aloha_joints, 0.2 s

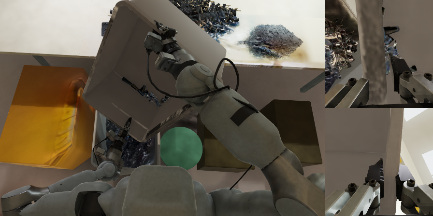R joints -69 -74 69 102 110 -18 3, 572 51 513, 89 38 -27, 42 -41 81, 13. L joints 81 -20 12 -130 -113 -46 3, 398 192 -27, 94 -25 -22, 10 -42 90, 8. Camera 61 -3 1087, 35 2 -94, 6 -100 0
[1.411, -0.344, 0.211, -2.266, -1.972, -0.799, 0.055, 0.08, -1.208, -1.289, 1.203, 1.777, 1.912, -0.308, 0.049, 0.13]

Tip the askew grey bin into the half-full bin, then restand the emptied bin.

[1.483, -0.397, 0.109, -2.256, -1.926, -0.814, 0.063, 0.00, -1.231, -1.308, 1.245, 1.728, 1.884, -0.271, 0.053, 0.00]
